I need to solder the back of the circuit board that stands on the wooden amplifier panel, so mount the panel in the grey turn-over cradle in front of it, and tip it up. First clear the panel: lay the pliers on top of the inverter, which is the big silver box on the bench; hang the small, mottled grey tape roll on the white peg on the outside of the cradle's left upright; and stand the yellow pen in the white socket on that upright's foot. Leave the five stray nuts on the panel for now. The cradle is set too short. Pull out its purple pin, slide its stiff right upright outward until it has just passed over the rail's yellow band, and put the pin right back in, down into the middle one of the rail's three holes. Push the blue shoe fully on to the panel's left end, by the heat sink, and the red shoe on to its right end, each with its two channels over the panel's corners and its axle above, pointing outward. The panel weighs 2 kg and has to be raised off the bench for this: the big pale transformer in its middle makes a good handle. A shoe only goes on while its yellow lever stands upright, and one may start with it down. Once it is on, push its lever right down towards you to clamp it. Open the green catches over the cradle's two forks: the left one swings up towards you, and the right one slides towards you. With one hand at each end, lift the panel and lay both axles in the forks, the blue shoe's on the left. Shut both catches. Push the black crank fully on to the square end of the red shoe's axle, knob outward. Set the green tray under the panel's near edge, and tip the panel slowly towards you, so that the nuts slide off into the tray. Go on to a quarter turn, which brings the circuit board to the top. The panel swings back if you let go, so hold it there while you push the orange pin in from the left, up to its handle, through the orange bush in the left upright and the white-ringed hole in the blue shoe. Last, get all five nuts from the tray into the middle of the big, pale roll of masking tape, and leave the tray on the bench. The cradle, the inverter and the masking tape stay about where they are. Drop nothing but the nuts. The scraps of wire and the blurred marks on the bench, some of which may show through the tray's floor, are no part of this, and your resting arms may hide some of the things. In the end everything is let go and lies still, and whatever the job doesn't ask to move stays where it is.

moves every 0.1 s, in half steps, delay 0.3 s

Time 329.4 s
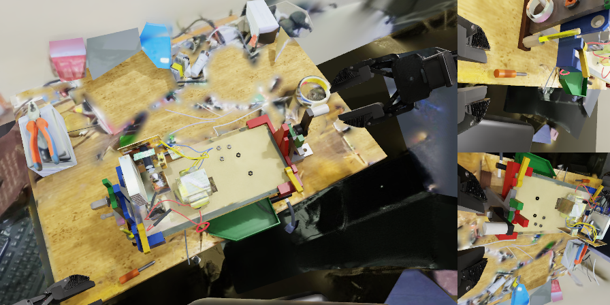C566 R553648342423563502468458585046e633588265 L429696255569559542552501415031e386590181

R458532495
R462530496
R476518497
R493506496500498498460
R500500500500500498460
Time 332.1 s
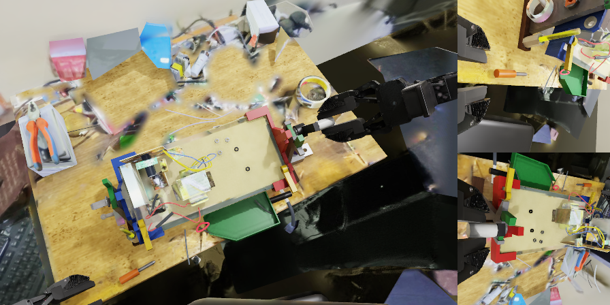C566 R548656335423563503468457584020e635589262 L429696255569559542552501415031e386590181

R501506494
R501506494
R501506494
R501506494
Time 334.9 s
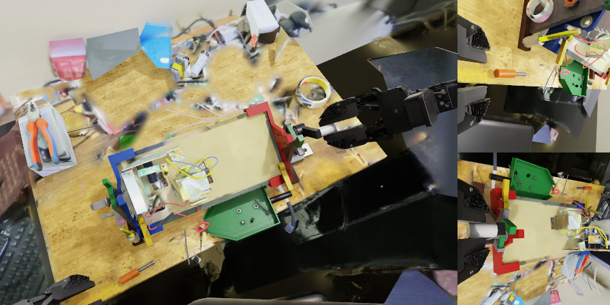C566 R549658332423563503467457584020e636589260 L429696255569559542552501415031e386590181

R502510490
R502510490
R502510492
R502510492
R504514489
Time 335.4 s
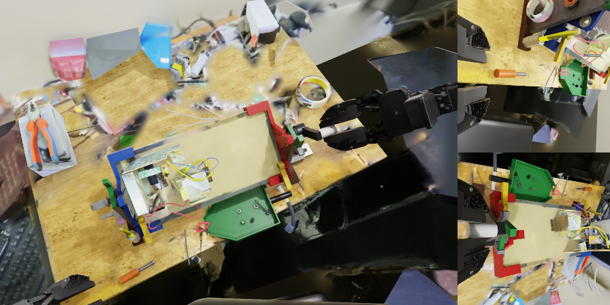C566 R549658331423563503467457584020e636589260 L429696255569559542552501415031e386590181

R505516487
R505518485
R505518485
R505520485
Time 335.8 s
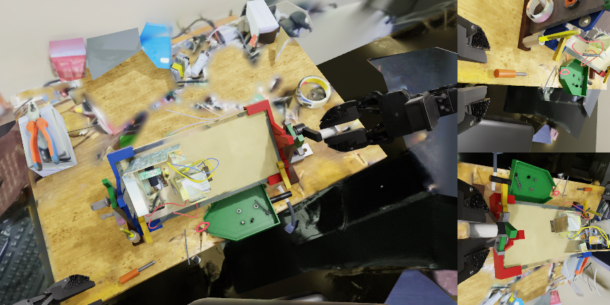C566 R550659330423563503468457584020e636589260 L429696255569559542552501415031e386590181

R505522485
R506524483
R506528481
R506530483
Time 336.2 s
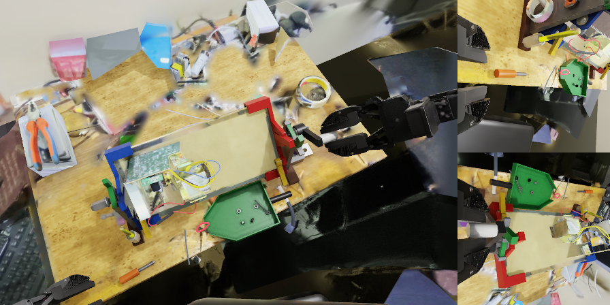C566 R550661329423563503468457584020e637589259 L429696255569559542552501415031e386590181

R506532483
R505530485
R507532487
R506532489
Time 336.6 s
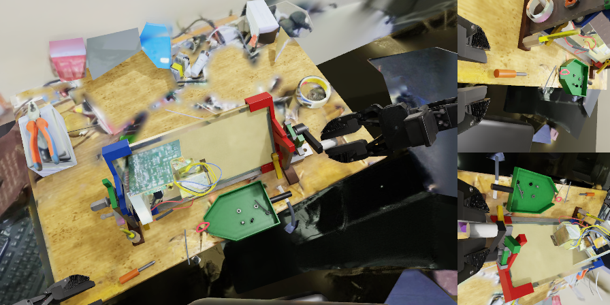C566 R551664327423563503468457584020e637589258 L429696255569559542552501415031e386590181

R504534489
R504526491
R504522493
R504522493
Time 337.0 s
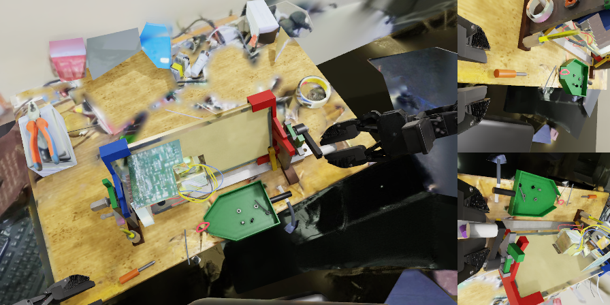C566 R551668325422563503468457584020e637590258 L429696255569559542552501415031e386590181

R504526493
R503526495
R503524495
R503524495
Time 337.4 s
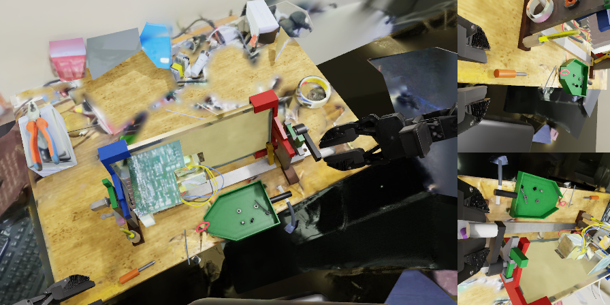C566 R552671325422563503468457584020e636591259 L429696255569559542552501415031e386590181

R503520495
R503514495
R503512495
R503512495
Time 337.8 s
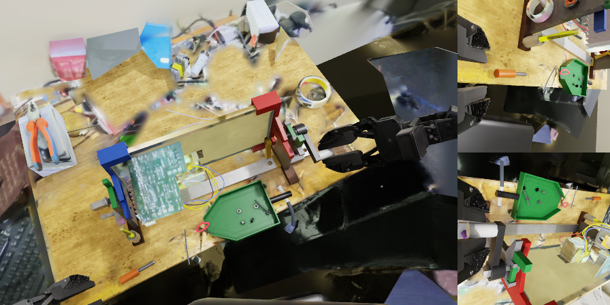C566 R552673325422563503468457584020e636592260 L429696255569559542552501415031e386590181

R503512495
R503512495
R503510495
R503510495
R503512495
R503512495 L514512509
R503510495 L530526521
R503510495 L540536523
R503512495 L542538521
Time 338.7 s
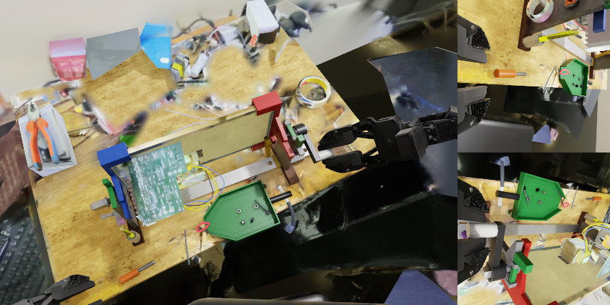C566 R552673325422563503468457584020e636592260 L429696256568559543552501415031e386590182

R503510495 L541536519
R503510495 L539534521
R503512495 L522522511498502500468
R503510495 L508508500498502498468
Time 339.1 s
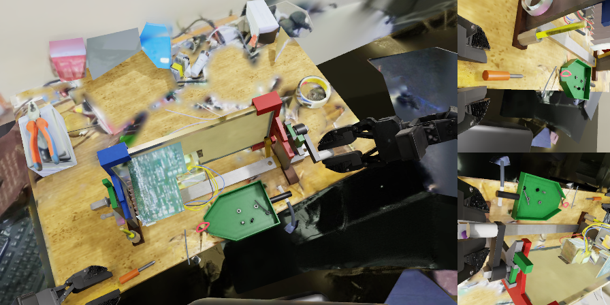C566 R552673325422563503468457584020e636592260 L437702261568559543553501415031e384593192

R503510495 L498502498500500500478
R503512495 L498502498500500500485
R503510495 L500502498500500500485
R503510495 L500502498500500500485
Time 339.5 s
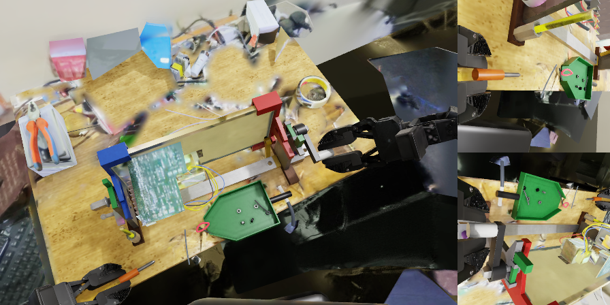C566 R552673325422563503468457584020e636592260 L441706263569559542552501415016e384595199

R503512495 L498468489
R503510495 L498436481
R503510495 L464416506
R503512495 L434414529
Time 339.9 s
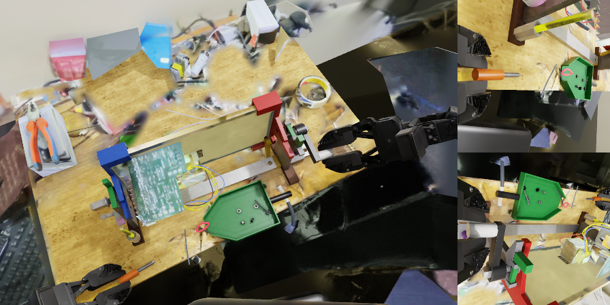C566 R552673325422563503468457584020e636592260 L441705262569559542552500414016e384595197

R503512495 L432436551504502499490
R503510495 L450456559505510495490
R503510495 L456466562507512495490
R503510495 L470480543505508497490
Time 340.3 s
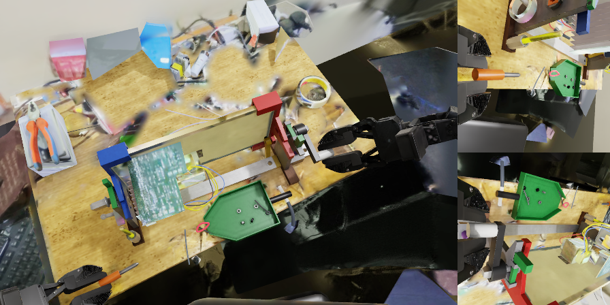C566 R552673325422563503468457584020e636592260 L433691262570558541551499414016e386590182

R503510495 L476484546503508497490
R503510495 L476484554503510495490
R503510495 L475484560505510495490
R503510495 L480490547503510497490
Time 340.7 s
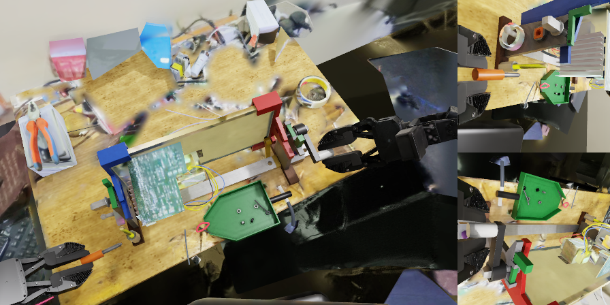C566 R552673325422563503468457584020e636592260 L426685272575555537545500411016e384591190

R503510495 L489498522
R503510495 L492496519
R503510495 L489494522
R503510495 L488492526500500498490
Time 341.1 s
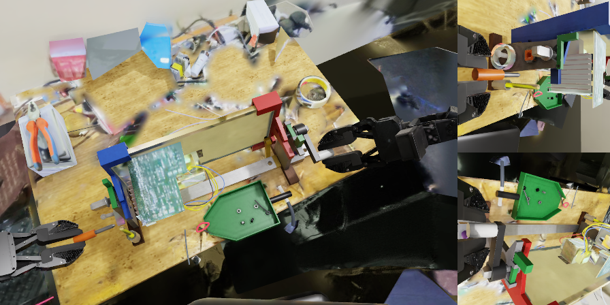C566 R552673325422563503468457584020e636592260 L422681282579551534539501408016e383592203

R503510495 L491492521
R503510495 L493496515
R503510495 L495496515502502500490e502498521
R503510495 L495496513
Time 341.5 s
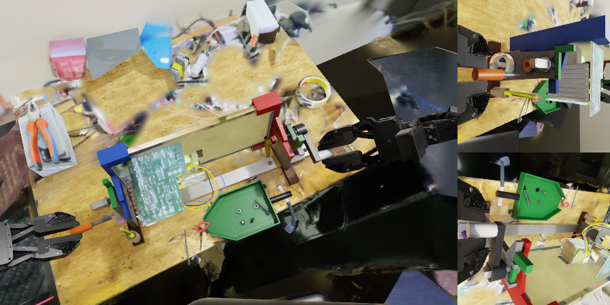C566 R552673325422563503468457584020e636592260 L420680286580550533538500408016e384593207

R503510495 L496496511
R503510495 L494496511
R503510495 L496496511
R503510495 L496496507
